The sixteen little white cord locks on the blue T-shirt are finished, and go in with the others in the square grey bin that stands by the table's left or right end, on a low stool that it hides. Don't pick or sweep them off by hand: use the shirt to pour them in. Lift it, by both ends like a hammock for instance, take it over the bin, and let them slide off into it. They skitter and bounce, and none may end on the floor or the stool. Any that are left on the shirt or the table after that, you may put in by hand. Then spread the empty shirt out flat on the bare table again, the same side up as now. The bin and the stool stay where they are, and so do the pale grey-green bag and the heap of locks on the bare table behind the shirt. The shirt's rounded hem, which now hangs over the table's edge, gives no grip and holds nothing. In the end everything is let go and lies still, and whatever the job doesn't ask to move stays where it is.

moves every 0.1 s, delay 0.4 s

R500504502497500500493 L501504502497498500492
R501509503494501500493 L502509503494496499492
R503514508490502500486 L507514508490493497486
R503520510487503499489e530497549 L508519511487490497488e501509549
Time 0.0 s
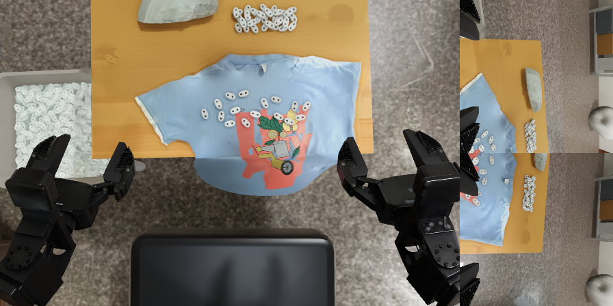C588 R558683271489560579599499515082e582670154 L444683268513560579599497486083e423670150

R511527513483504498485e534492554 L507525512483489496485e499506553
R510531513480504498490e537486554 L509528513480487495489e494503552
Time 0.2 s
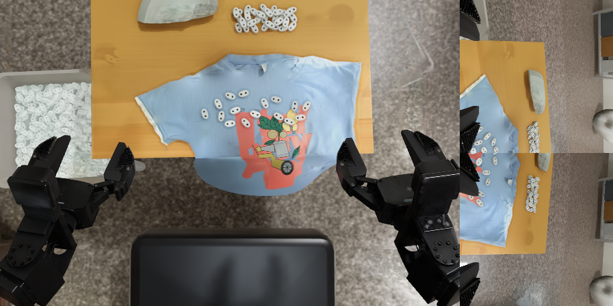C588 R558685271489563577599499515080e581671157 L444685268511563577599497488081e425672153

R510532513479504498486e540480551 L511530514478486495485e485498549
R508532512480504498490e536476544 L512533512477487495489e450484544
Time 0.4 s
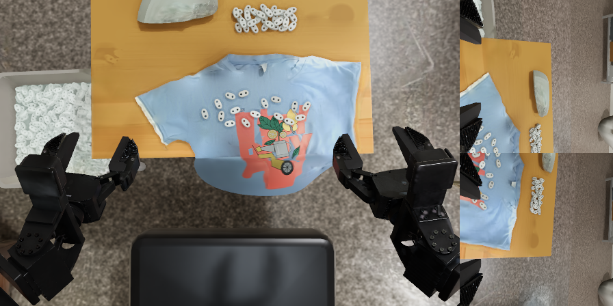C588 R556687272489567574599500515073e581672164 L445688269508567574600495494073e428674160

R504529510482503498486 L512532510478489496485e429470543
R503528509483502499490 L506530507481490500489
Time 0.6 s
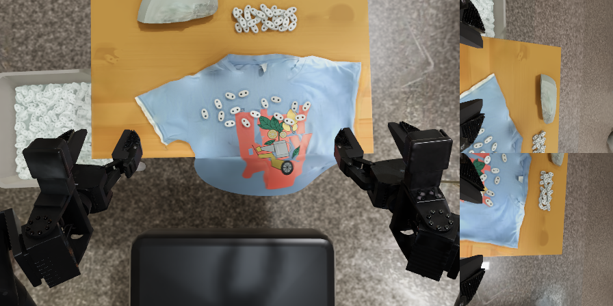C588 R557691274491574566599501513065e588670173 L446692271504573568600493501065e427675167

R503527510484502499486e515478538 L506527507483491500485
R504526510484503498490e513475539 L507526508484491499489
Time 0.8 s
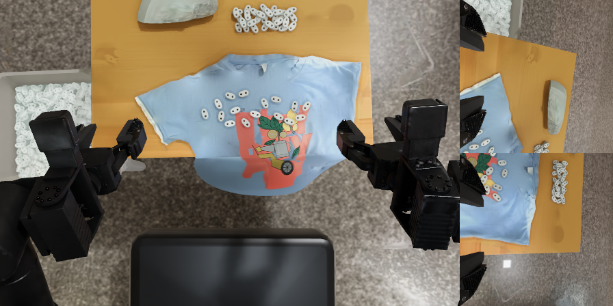C588 R559697276494583555600501509057e595666183 L448697274502582558599489513058e422673175

R505525509484502498490 L505524510484490499490
R504523508485502498494 L505521509486491498494e497480538
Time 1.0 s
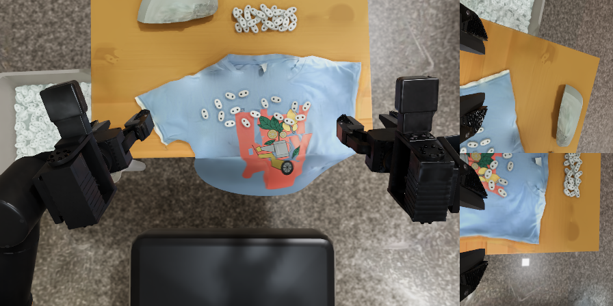C588 R560703278495590544600502507050e600662191 L450703276500589545597488523050e409668184

R503515506490502499500 L502513508491494500500
R501512505492501500500e502483521 L502511506493495500500
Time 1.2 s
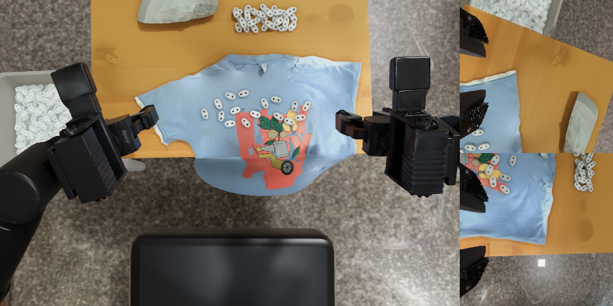C588 R560708280496594533600502505043e602658198 L452709277499594533594490531042e402661193

R501512504492501499500e504481522 L505511505492495498500
R506510505493501498500 L504510504493496499500e503491517
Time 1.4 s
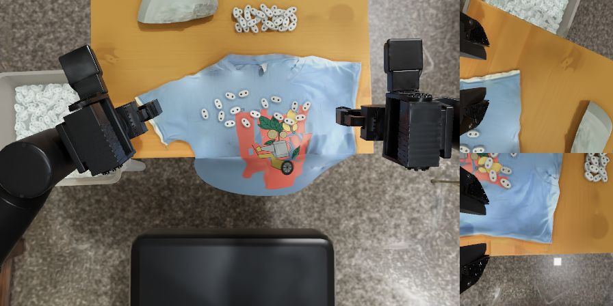C588 R561713281498597523600501504037e601654206 L453714279499598522592492539037e400657201

R502509503494501499500 L502507504495496500500e501490516
R500507503496501500500 L501506503496497500500
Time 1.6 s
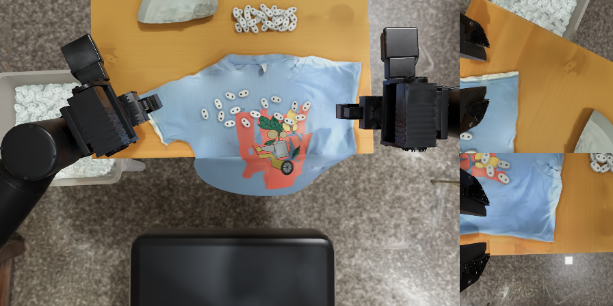C588 R561716282498599516600502503035e600652211 L453717280498599516590495543035e401655205

R499505501497500500500e504487510 L499505502497498500500
R500504501497500500500e506484511 L502504502497498499500
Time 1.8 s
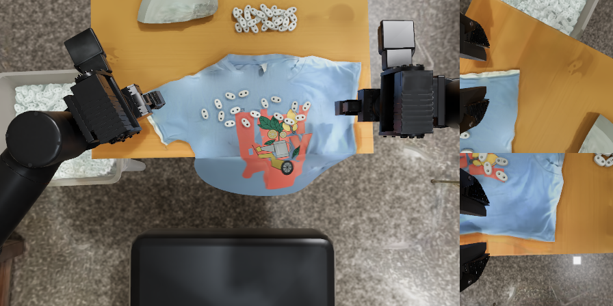C588 R561719283499599511600501502035e600649215 L454719281499599510588496547035e402654208

R505505502497501498500 L503505502496498499500e498488513
R502506502496501499500 L503506502496498499500e497485515
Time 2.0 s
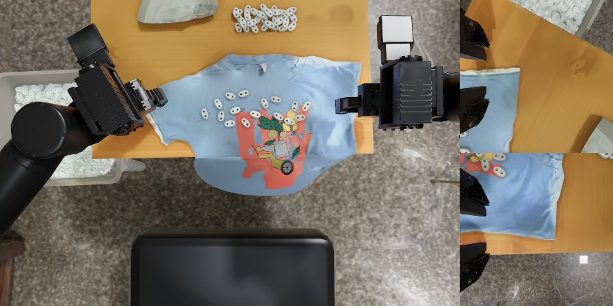C588 R562720284500600507600500501035e599648218 L455720282499600507587498549035e403653211

R499505502497500500500 L498504503497498501500
R499502502e501491507 L498502502
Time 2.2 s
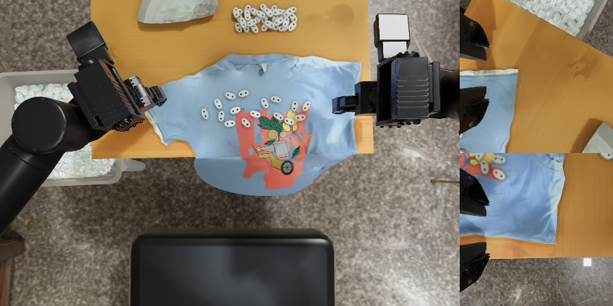C588 R561721284499600505600501501035e599646220 L454721282499600505586498551035e403652213

Re503492504
R503500500
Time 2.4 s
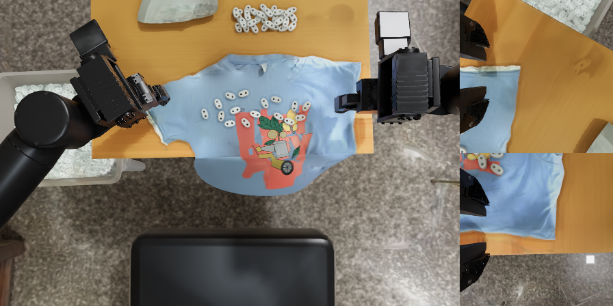C588 R562722284500600502600500500035e599644222 L456722282501600502585498552035e403650215

hold
hold
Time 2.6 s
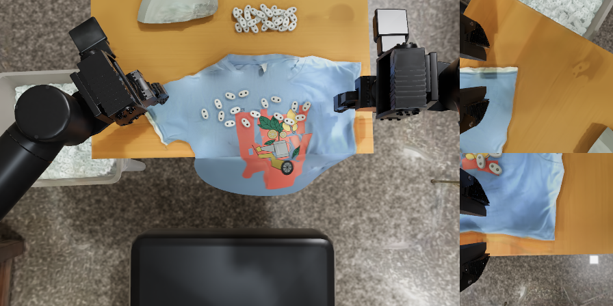C588 R561723285500600501600500500035e598643223 L455723283500600500585500553035e403649216

hold
hold
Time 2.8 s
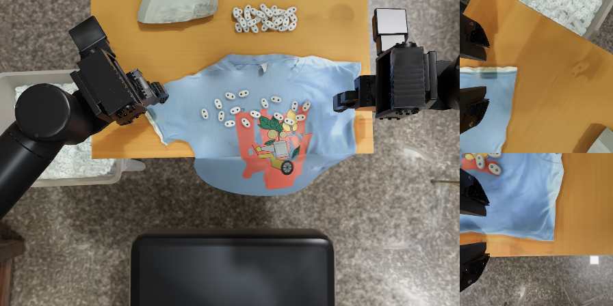C588 R562723285500600500600500500035e599642224 L455723283500600500585500553035e403649217

hold
R500508500 L500509500
R499516500 L501517500
R497517498 L501518498
R497514498 L501515498e498494504
R498509499 L500510499e496491505
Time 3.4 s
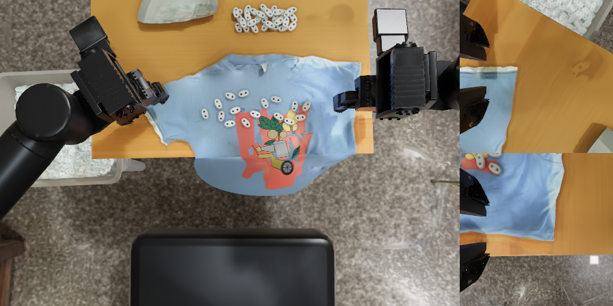C588 R562724285500600501600500500035e599642224 L455724283500600500585500553035e404649217

R498506499 L495506500
R498504499499500500465 L496503501501500500465
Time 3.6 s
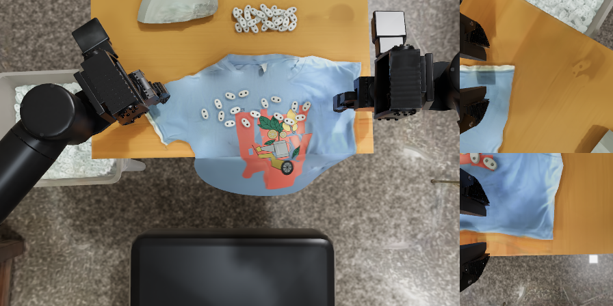C588 R562727285500600501600500500035e598643224 L455727283500600500584500554035e404649217

R498502499499500500465 L498501500500500500465
R498500500500500500476 L498500500500500501474
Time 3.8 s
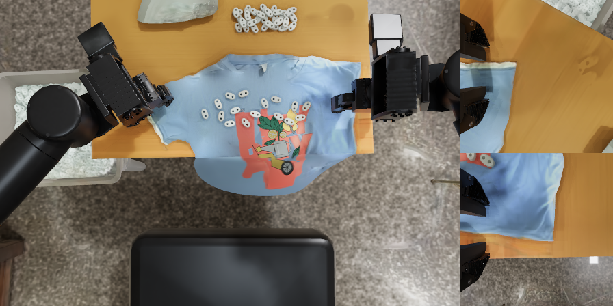C588 R562729285500600501600500500035e597643224 L457730283501600500585500553035e404649218

R500501499500500500493 L500500500500500500491
R500501499500500500492 L500500500500500500491
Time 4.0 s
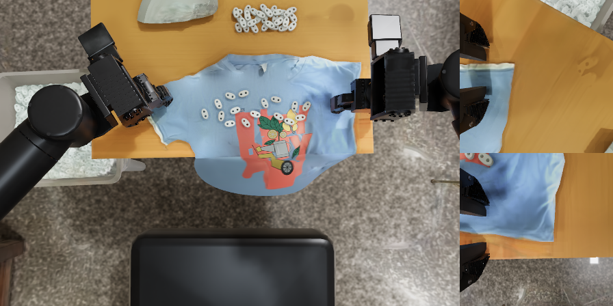C588 R562730285500600501600500500030e597643224 L456731283500600500585500553031e404648218

R500501499500500500492 L500500500500500500491
R500496499 L500495500501500501491
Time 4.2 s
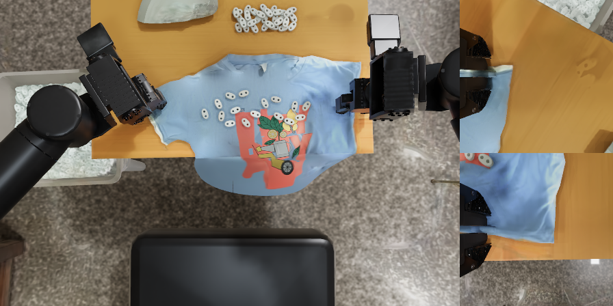C588 R562730285500600500600500500009e596643224 L456731283500600500585500553009e404648218

R500491499 L500491500503500501491
R499481500e509490501 L501482500505501503491e488490499
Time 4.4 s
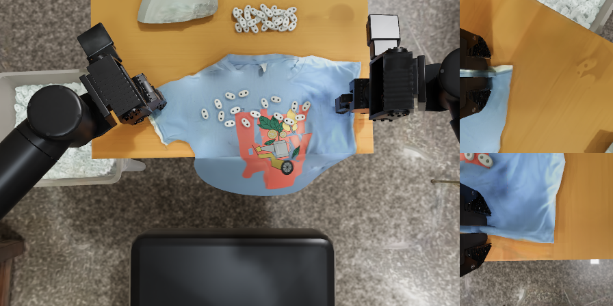C588 R561730285500600501600500500009e596644224 L456731283500600500585500553009e404648218

R497473502e511487501 L500475499507501504491e486487499
R497472503 L503472500509502505491
R495475502 L503475499509502506491
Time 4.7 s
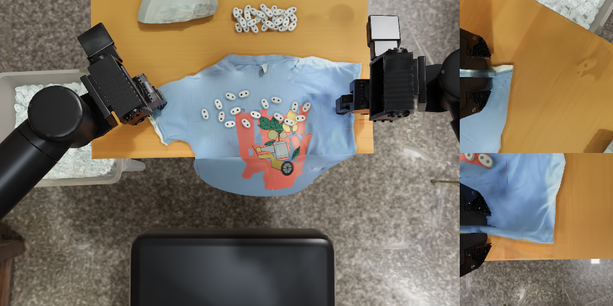C588 R562730284500600500600500500009e597643224 L456730283499600501585500553009e403647218

R496476502 L505477499508502505491
R495475502e510482504 L505478499507502504491e494488504
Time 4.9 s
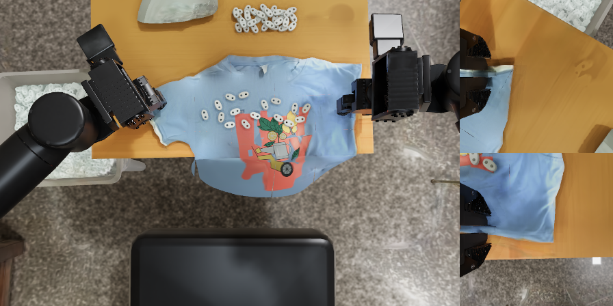C588 R561726284500600500600500500009e599642224 L456726282497600505585500553009e401646218

R494473502e512478505 L504476499506503504491e493484507
R496470502 L503471501506503504491
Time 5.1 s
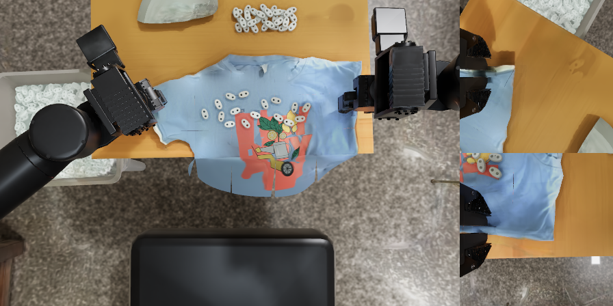C588 R560720284500600500600500500009e600640224 L457720282493599511586500552009e399644217

R496471502 L503471501505502503491
R497473503 L503474501503501502491
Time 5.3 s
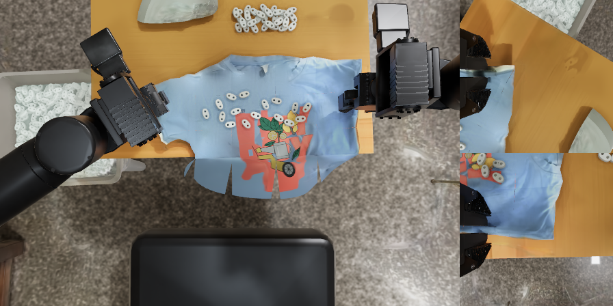C588 R559716284500600500600500500009e601638224 L458715282490598516586500550009e398643217

R498480503e508480503 L501481502
R499486502e508479503 L499486502502501501491
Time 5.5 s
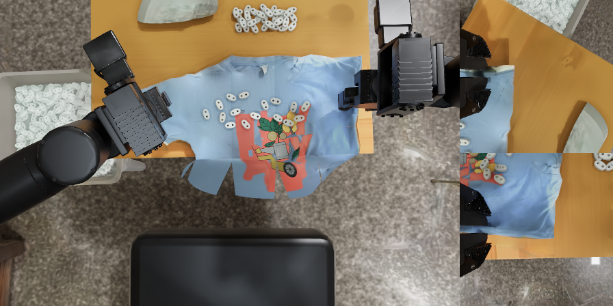C588 R558710284500600500600500500009e604634225 L460710282488597521588501548009e397640219

R502492501 L498494501
R500497501 L498498500e498492503
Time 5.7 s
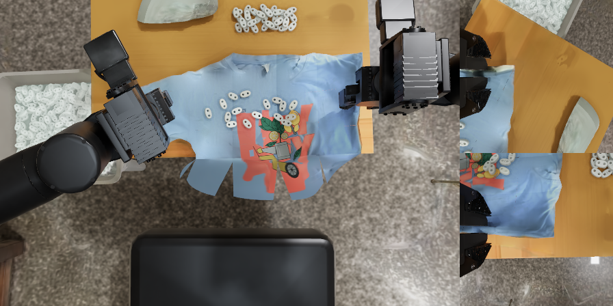C588 R557705284500600500600500500009e604631226 L461705282487596523588501547009e397637221

L498500500e499493503
R500498501 L497499501
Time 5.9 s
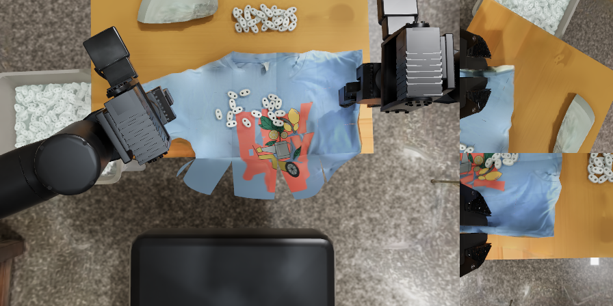C588 R556701284500600500600500500009e606628227 L461701282486596524588501547009e396634223

R500498501 L498499501
R500498501
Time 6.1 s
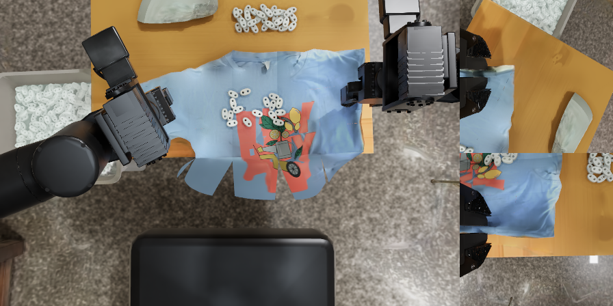C588 R557700284500600500600500500009e606626227 L461701282486596525589501546009e396632223

hold
hold
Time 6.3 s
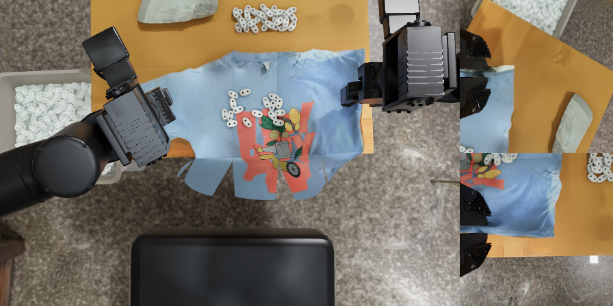C588 R557700284500600500600500500009e606626227 L461701282486596525589501546009e395631223

hold
hold
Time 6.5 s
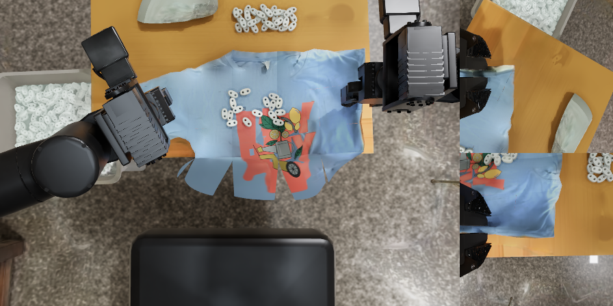C588 R557700284500600500600500500009e606626227 L461700282486596525589501546009e395631223

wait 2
R496499500 L496500499
R492499499501500500492 L492500498
R483499497501499501492 L483501496
R475499495e496491508 L477501494e482483491
R467498494500498501492e493489511 L470501492499499500491e479479487
R466496495 L466500492
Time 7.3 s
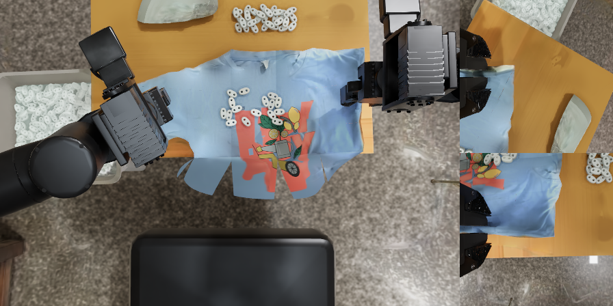C588 R556700284500600501600500500009e606626227 L460700282486596525588501547009e394631223

R469497494500498501492 L471500493
R469497494 L471501492500499501491
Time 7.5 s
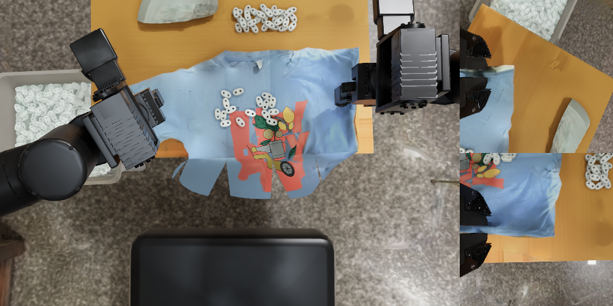C588 R552699284499600501600501500009e606626228 L456700281486596525589500546009e391629221

R467497494500499501492e489492512 L469502492
R462497492500498502492e487489514 L465503491
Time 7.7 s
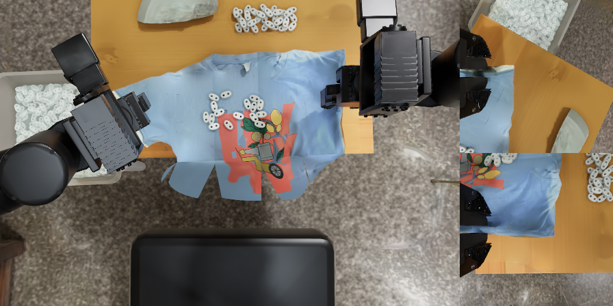C588 R546699283499600502600501501009e605624230 L450700279486596525588500547009e387625218

R479498496 L478502493
R477498495500499501492 L478502493499499500491
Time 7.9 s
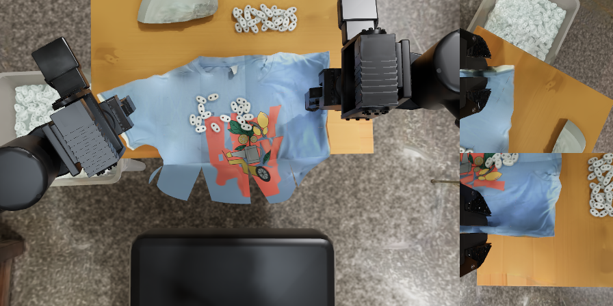C588 R539698282498600502600502501009e602624232 L444700278486596525588501548009e383623214

R470497495499499501492 L473503492
R462496493499498502492e481493514 L464504491
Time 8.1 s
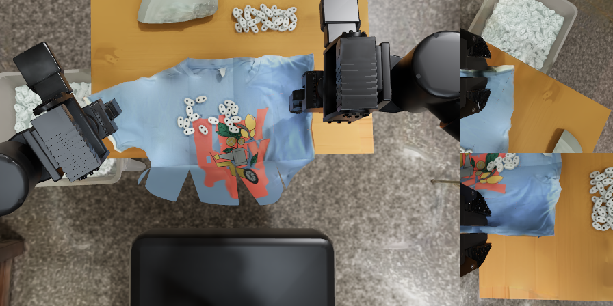C588 R532697280496600501600504502009e600623234 L437701276485596525588501548009e380621209

R477498496e489487511 L478503494
R479497496501499500492 L477503494500498500491
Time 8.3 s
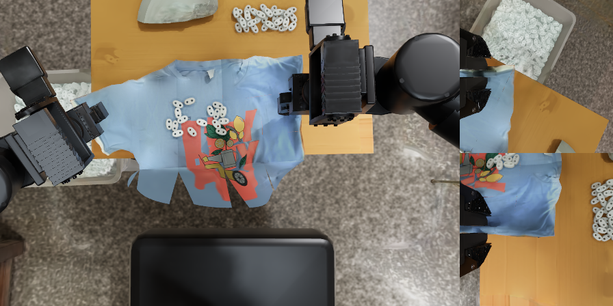C588 R528697280496600502600504502009e598622235 L432701275485596525588501548009e377619205

R470497495500499501492 L472505492
R462495492500497502492 L464506490
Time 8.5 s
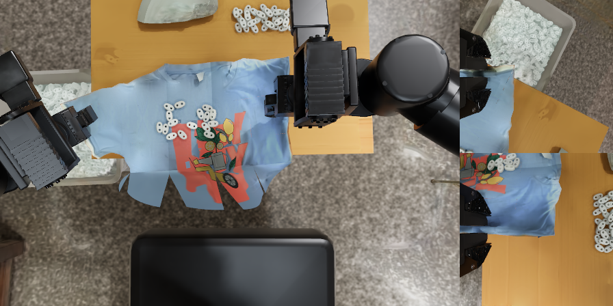C588 R521696278494600501600506503009e595622237 L426701273486596525588501548009e375617202

R479497496 L479504494
R479496497500499502492e489492507 L479505495
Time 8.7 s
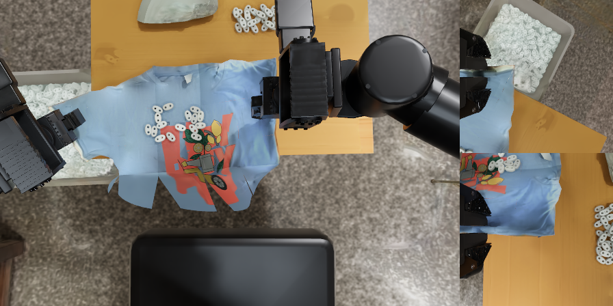C588 R516695278493600501600507503009e592620240 L422702272485596525587501549009e373615198

R471494496500500503492e484491509 L475507494499499500491
R475494496 L475507493
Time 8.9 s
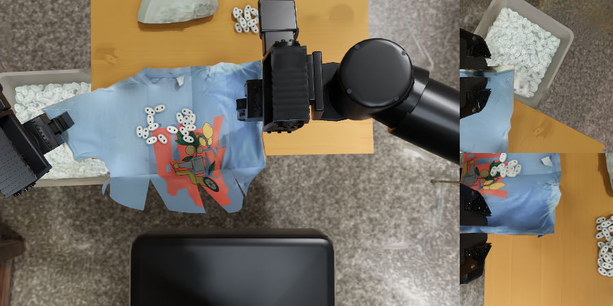C588 R509694276492600501600508504009e589620241 L416703271486596525587500550009e372613194

R482495496500499502492 L485507495
R483493497500499503492 L488509496
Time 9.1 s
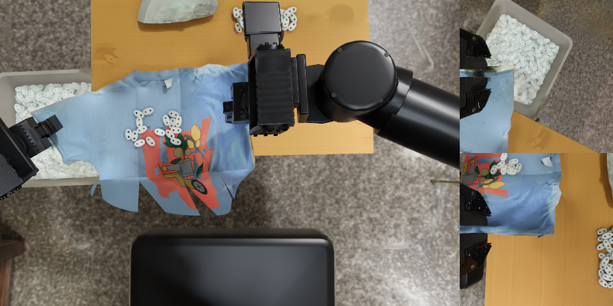C588 R505694276491600501599509505009e586620243 L412703270486596525587500550009e371612191

R484487498500499504493 L490514497498499499491
R489483499500499504493 L495518498496498498491
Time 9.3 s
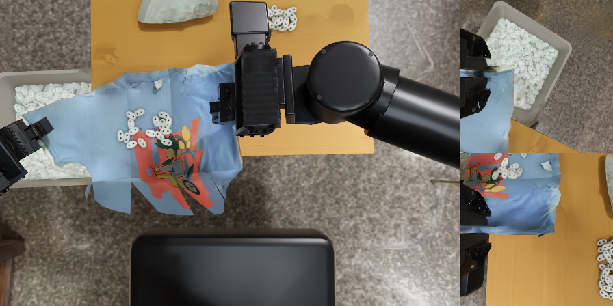C588 R499692275489599501599511505009e584618244 L407704268485596524586501551009e370610189

R491478500500499504493 L500524500494497496491
R491475500500500504493e502487502 L501527500493497495491
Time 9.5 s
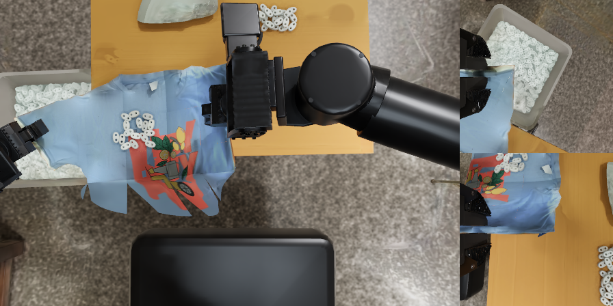C588 R496691274487599501599513505009e582618245 L404706268485596524586501551009e370610188

R489474500501500504493 L500524500493498495491
R488476500501499503492 L500520500493498496491
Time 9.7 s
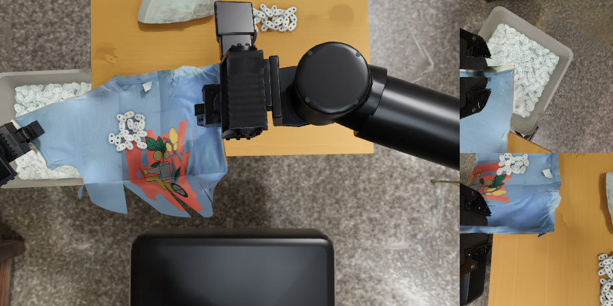C588 R493688274484599501599516505009e582617245 L402708267486596522585501552009e370610188

R488478499 L501515501494498496491
R487479500500500502492 L501512500495499497491
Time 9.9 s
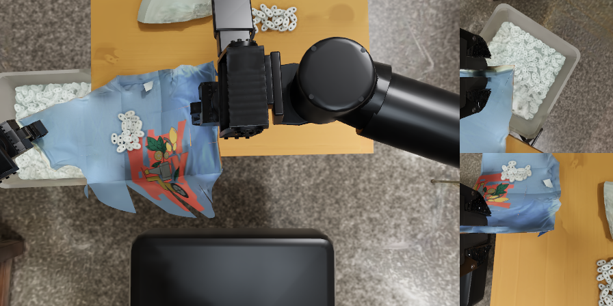C588 R491684274481598500598519505009e582616245 L402713267488598518584500554009e371612190

R486480500 L500509500496500497491
R487481500500500502492 L501508501496500497491
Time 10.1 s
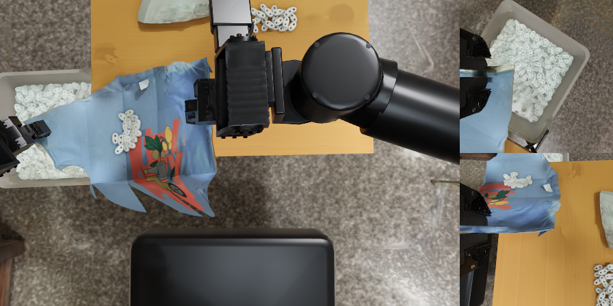C588 R489679273479598500598521506009e582613246 L402717267491599513583500555009e372614193

R486482499 L501506501497500498491
R488484500 L501506501497500498491
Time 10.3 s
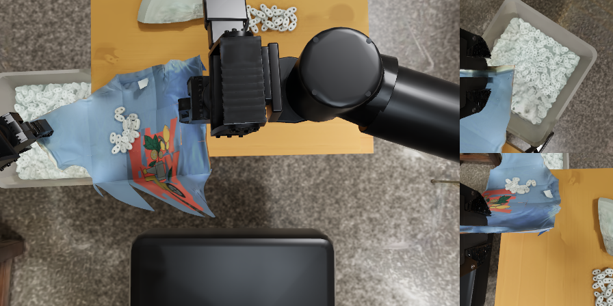C588 R487674273477597500597523506009e581611246 L402720268494599509582500557009e373616196

R487485499501499501492 L501507500496500497491
R487485500 L501507501496500497491
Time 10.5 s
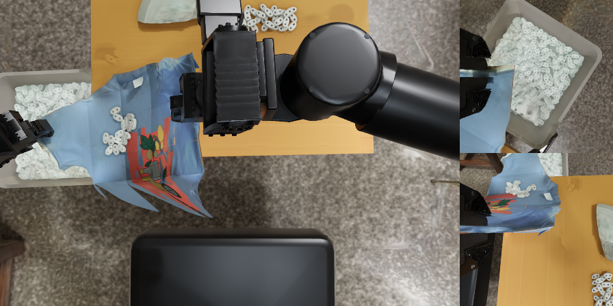C588 R484670273476597500597524505009e580610247 L402722267496600506582500557009e374616197

R487486500 L501507501496500497491
R486487500 L502507501497500497491
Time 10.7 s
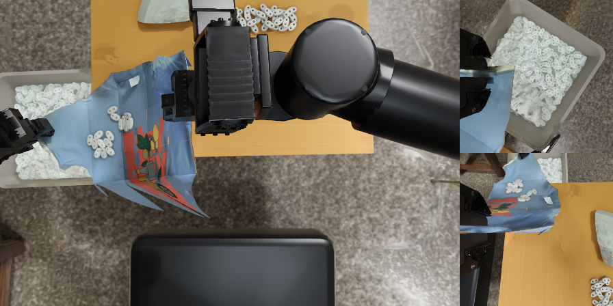C588 R482667273475597500597525505009e578609248 L401723268497600504582500557009e374617199

R486488499 L502507501497501497491
R487488499 L501507501496501497491
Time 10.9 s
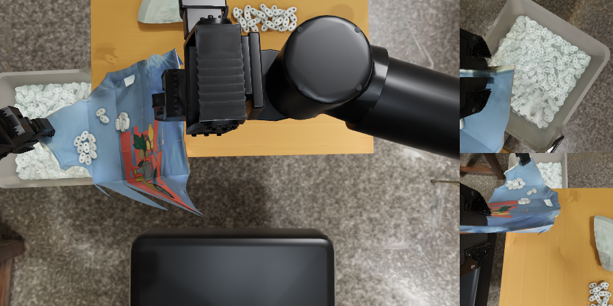C588 R479664273474597500596526506009e576608248 L401724268499600501582500557009e375618200

R487489500 L501507501497500497491
R487490500 L501507501497500496491
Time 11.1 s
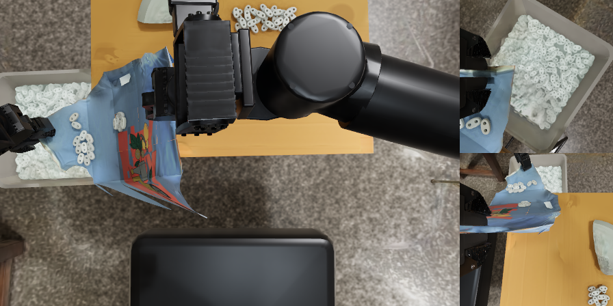C588 R477661273474597500596526506009e574606249 L401725268501600498582500557009e376619202

R487492499 L501508500497501495491
R488492499 L500508501498501495491
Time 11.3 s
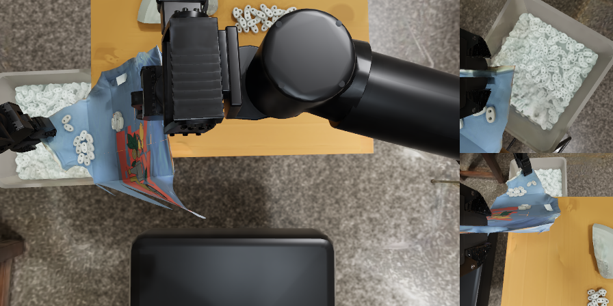C588 R474659272474597500596526506009e572605249 L401727268504600496582499557009e377620204

R488493499 L500510501497501493491
R487494499 L500512500497501492491
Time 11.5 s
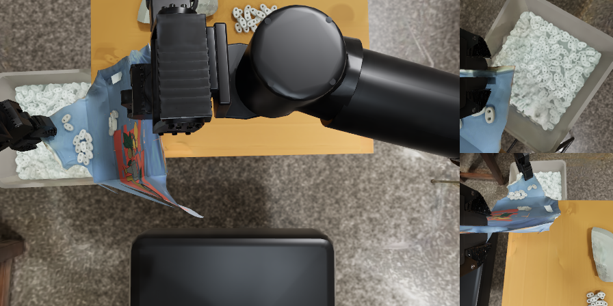C588 R472657272474597501596526506009e569604250 L401728268506600494582499557009e378621206

R486495499 L500513500497501491491e520517520
R487496499 L499513499496502491491
